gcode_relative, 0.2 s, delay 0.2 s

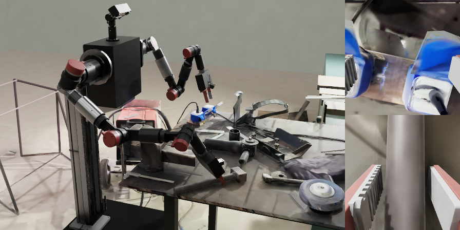R 628 -282 22, 38 38 -85, 69 -72 -1, 34. L 390 403 147, 29 -1 -96, -2 -100 1, 70. Camera 946 -1739 847, -32 88 -34, 94 34 0

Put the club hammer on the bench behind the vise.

T1 G91 G1 X0.0 Y0.0 Z0.0 A0.0 B0.0 C0.0 S0.0
